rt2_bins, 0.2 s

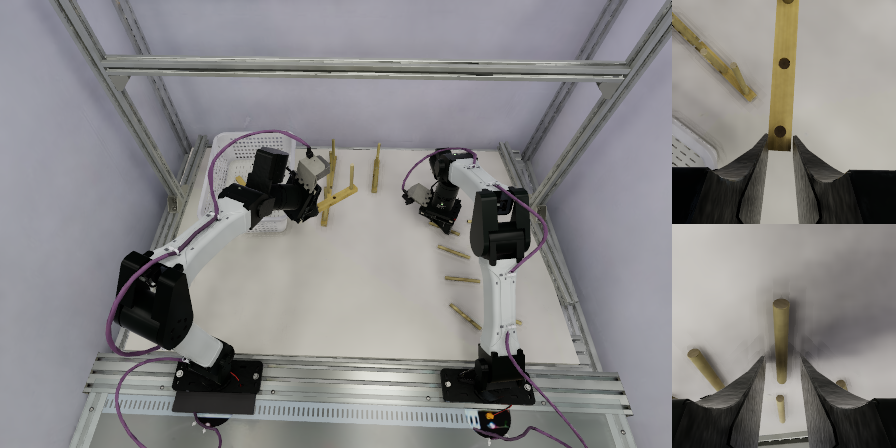R 438 -275 14, -2 -1 -100, 91 -42 -2, 26. L 363 103 193, 51 -61 -61, -76 -65 1, 18. Camera -181 15 928, 56 3 -83, 4 -100 -1

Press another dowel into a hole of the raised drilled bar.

0 129 128 128 128 128 128 175 128 128 128 128 128 128 255
